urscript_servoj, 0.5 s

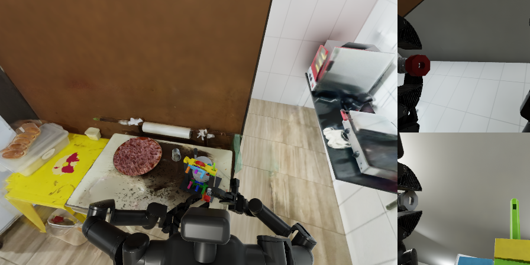R joints -22 -47 47 -103 -114 35 65, 313 -33 323, -1 72 70, 26 68 -69, 28. L joints 121 119 71 -124 -32 -17 62, 264 0 311, 27 -76 59, -24 -65 -72, 50. Camera -121 26 1207, 68 1 -73, 4 -100 2
servoj([-0.3753, -0.8239, 0.8149, -1.8014, -1.9869, 0.6160, 1.1404]) # right
rq_move(188) # right
servoj([2.1068, 2.0821, 1.2473, -2.1620, -0.5548, -0.2882, 1.0864]) # left
rq_move(133) # left

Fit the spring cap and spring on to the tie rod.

servoj([-0.3751, -0.8239, 0.8149, -1.8005, -1.9870, 0.6156, 1.1427]) # right
rq_move(255) # right
servoj([2.1020, 2.0972, 1.2553, -2.1738, -0.5388, -0.2735, 1.0755]) # left
rq_move(255) # left
